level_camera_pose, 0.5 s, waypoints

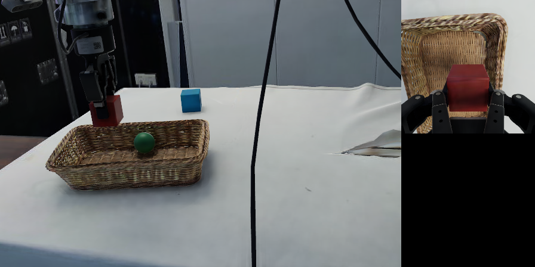R -211 269 819, 1 100 -1, 9 1 100, 50. Camera 388, -4 38 92, 100 9 0
R447567455501600499509501600050

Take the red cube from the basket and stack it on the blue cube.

R470567499501600499509501600011
